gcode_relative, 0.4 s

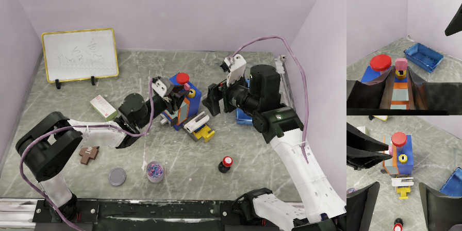R 296 -162 290, 72 55 -42, 61 -79 0, 76. L 347 -70 241, 64 -75 18, -76 -65 0, 21. Camera -175 -14 938, 52 -3 -86, 1 -100 4

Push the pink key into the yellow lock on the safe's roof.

T1 G91 G1 X0.0 Y0.0 Z0.0 A0.0 B0.0 C0.0 S76.3
T2 G91 G1 X7.5 Y-7.9 Z-4.6 A0.5 B0.7 C-0.1 S9.6
